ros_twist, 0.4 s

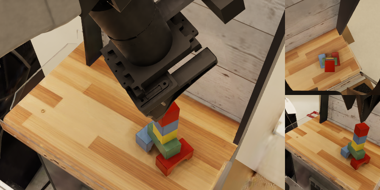R 240 -56 203, 35 -19 -92, -46 -89 1, 59. Camera -1 -213 606, 49 32 -81, 55 -83 0

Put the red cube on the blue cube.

finished: true
